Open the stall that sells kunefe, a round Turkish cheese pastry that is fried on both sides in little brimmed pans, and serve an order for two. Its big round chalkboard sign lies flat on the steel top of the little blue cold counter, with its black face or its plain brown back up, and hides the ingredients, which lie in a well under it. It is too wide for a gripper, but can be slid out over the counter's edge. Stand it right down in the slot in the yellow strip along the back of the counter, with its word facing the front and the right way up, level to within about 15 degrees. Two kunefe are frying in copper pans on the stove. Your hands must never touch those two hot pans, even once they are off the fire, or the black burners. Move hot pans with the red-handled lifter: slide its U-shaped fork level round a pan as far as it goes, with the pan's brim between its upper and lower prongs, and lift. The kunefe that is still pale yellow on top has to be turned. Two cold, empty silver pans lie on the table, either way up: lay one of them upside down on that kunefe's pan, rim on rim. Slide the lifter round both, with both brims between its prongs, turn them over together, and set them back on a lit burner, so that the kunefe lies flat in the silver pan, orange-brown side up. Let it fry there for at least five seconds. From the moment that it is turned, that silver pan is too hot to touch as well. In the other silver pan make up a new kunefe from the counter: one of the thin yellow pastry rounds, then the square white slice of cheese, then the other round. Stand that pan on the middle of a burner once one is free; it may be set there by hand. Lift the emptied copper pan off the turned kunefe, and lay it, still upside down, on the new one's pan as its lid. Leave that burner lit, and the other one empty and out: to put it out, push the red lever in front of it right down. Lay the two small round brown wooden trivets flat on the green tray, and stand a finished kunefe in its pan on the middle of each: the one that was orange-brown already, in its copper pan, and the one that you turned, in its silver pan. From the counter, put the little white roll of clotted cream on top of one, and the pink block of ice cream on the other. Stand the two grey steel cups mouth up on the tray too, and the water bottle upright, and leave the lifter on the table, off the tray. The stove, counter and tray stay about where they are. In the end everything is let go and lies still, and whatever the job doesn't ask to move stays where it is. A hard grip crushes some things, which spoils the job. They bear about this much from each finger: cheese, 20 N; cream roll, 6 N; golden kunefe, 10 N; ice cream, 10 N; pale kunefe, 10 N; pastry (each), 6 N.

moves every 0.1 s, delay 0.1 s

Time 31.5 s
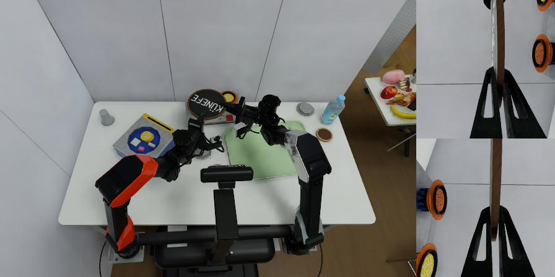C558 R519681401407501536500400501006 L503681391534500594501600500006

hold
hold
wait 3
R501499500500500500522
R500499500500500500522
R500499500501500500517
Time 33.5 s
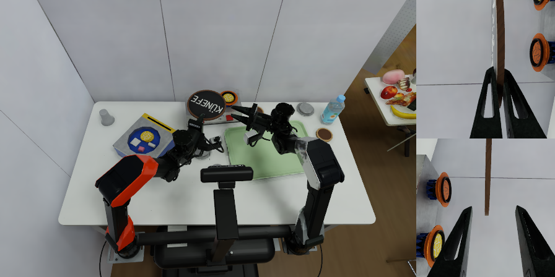C558 R531681393408500539500400500039 L502682391534501594500600499006

R504502490500505500500 L499500500494500489495
R501502489500504500500 L499500500495500490495
R496500494 L499499500495500490495
R493500499 L499498500495500488495
R493500502 L499498500495500488495
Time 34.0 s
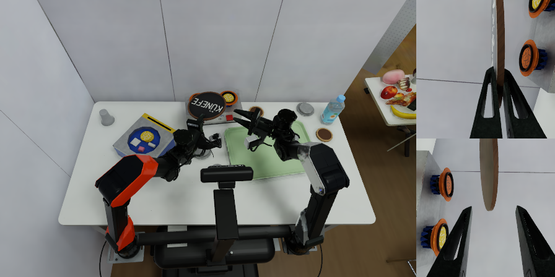C558 R531681390410500544500400500039 L503683391535503594519598490006

R494501503 L498498500493500486495
R494502503 L498498500492500484495
R496503502 L498497500492500483495
R498502501 L498498500492500482495
L498498500492500482495
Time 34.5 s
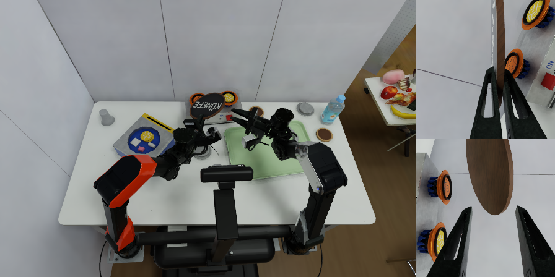C558 R530681391410499544500400499039 L502683391536506593546586477006

L498498500492499483495
L498498500491500483495
L498498500491500483495
L497497500492500483495
L498497500492500482495
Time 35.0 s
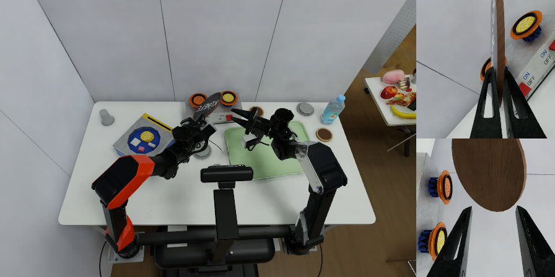C558 R529681391410500544500400499039 L502683391537508593570563466006

L498498500492500482495
L498498500492499483495
L498498500492499483495
L498498500491500482495
L498498500495500490495
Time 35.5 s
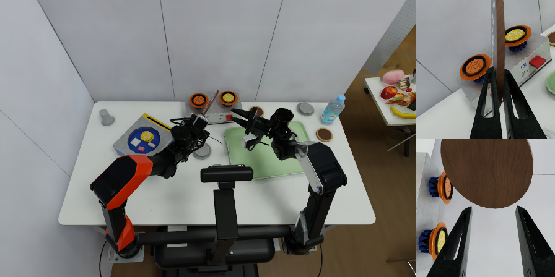C558 R529682391410500544500400500039 L502683391539509592586531460006

L497498501
L498498500
L498498500
L498498500
L498498500
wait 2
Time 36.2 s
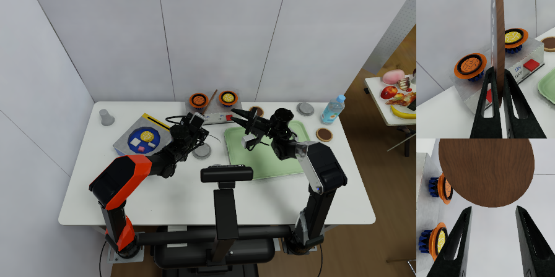C558 R529682391410500544500400500039 L501683391539509592587529460006

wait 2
L500500500496500492495
L500500500493500485495
L500500500492500483495
L500500500492500483495
L500500500492501482495
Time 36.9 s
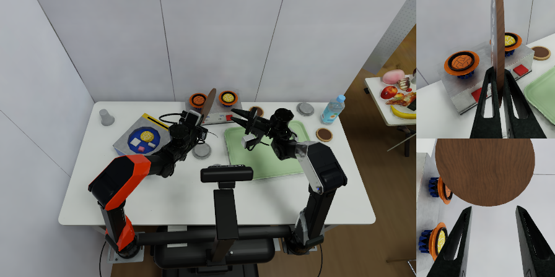C558 R529682391410500544500400500039 L501683391540510591591504459006

L500500500491501482495
L500500500491500483495
L500500499492500483495
L500500499492500483495
L500500500492500482495
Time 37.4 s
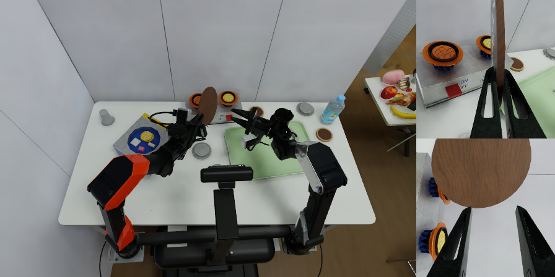C558 R529682391410500544500400500039 L501682392543509590587469461006

L500500500491500482495
L500500500491500482495
L500500500492501483495
L500500500492501483495
L500500500491500483495
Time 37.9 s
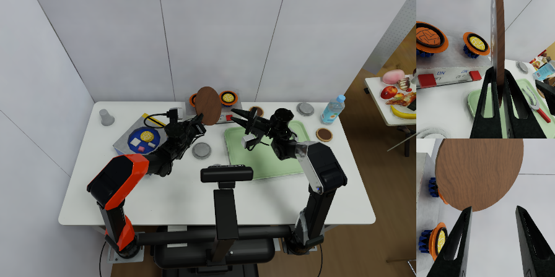C558 R529682391410500544500400500039 L501682392546508588571437468006

L500500500491500482495
L500500499492500482495
L500501500492500483495
L501502500491500483495
L500502500491500483495
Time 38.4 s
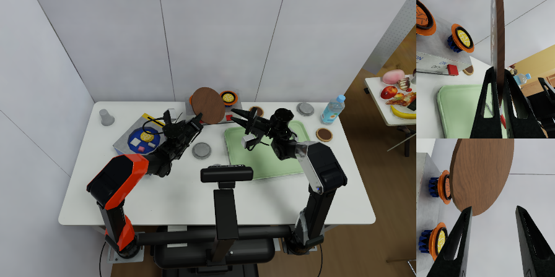C558 R529682391410500544500400500039 L501682391547506588547414480006

L500502500492501483495
L500502501492501483495
L500503501491500483495
L501503501491500483495
L501502500491500483495
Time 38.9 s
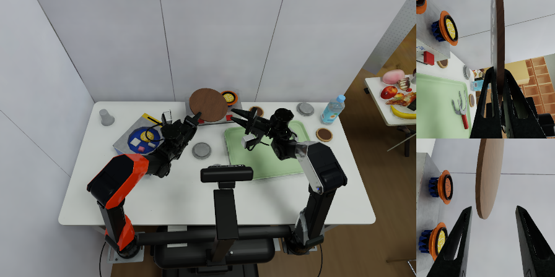C558 R529682391410500544500400500039 L501681392548502587516402493006

L500502500491500483495
L500503500495500490495
L501503501498500497495
L501503501
L501504500
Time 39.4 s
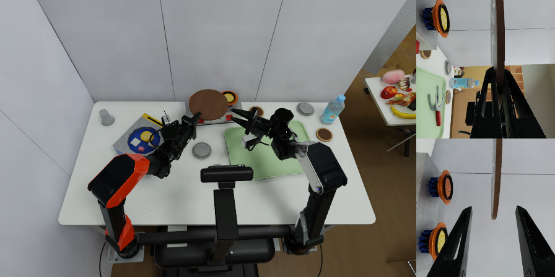C558 R529682391410500544500400500039 L501681391548501587501400501006

L501503500
L501503500
L501503500
L501502500
hold
hold
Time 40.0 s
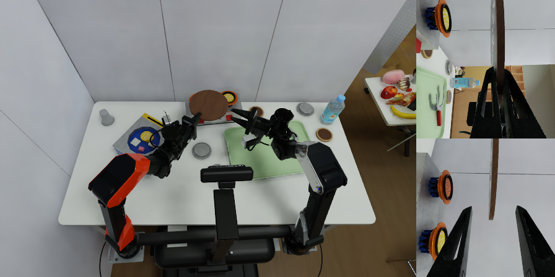C558 R529682391410500544500400500039 L501682392548502587501400501006

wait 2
R491500504
R484500508
R481501508499499500500
R485501507
R490500505
